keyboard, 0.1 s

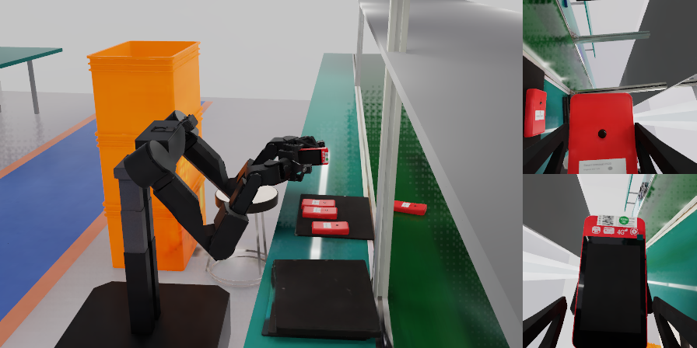R 144 609 1841, 66 -8 75, 13 99 0, 84. L 197 607 1855, 54 -6 -84, -12 -99 0, 60. Base. Camera 803, 0 34 94, 100 0 0

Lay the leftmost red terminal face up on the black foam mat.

R> f1 s1 x43 L> r1 x40
